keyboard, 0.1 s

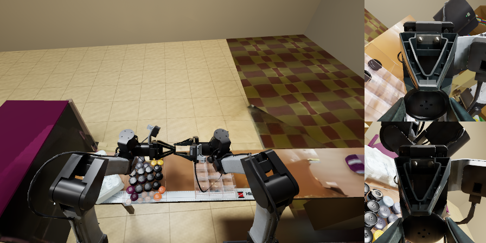R -15 633 394, -100 1 -1, -1 -70 72, 36. L -33 635 394, 100 1 1, 1 -72 -69, 35. Camera 815, 1 76 65, 100 -1 0

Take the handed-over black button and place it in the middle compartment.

R> x3 L> x1
